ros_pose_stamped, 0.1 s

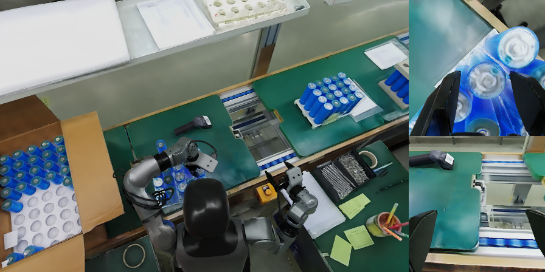R 238 -275 156, 88 38 -28, 38 -92 -3, 82. L 249 18 156, -19 -26 -95, -83 55 2, 47. Camera -89 18 1059, 48 -2 -88, -7 -100 -1
right_pose: {position: {x: 0.2383, y: -0.2747, z: 0.1563}, orientation: {x: -0.787, y: -0.146, z: -0.585, w: 0.130}}
right_gripper: {position: 0.0818}
left_pose: {position: {x: 0.2485, y: 0.0176, z: 0.1558}, orientation: {x: 0.467, y: -0.869, z: 0.070, w: 0.147}}
left_gripper: {position: 0.0471}

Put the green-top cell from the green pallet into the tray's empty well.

right_pose: {position: {x: 0.2383, y: -0.2749, z: 0.1564}, orientation: {x: -0.787, y: -0.146, z: -0.585, w: 0.130}}
left_pose: {position: {x: 0.2542, y: 0.0261, z: 0.1729}, orientation: {x: 0.526, y: -0.833, z: 0.085, w: 0.147}}
left_gripper: {position: 0.0469}
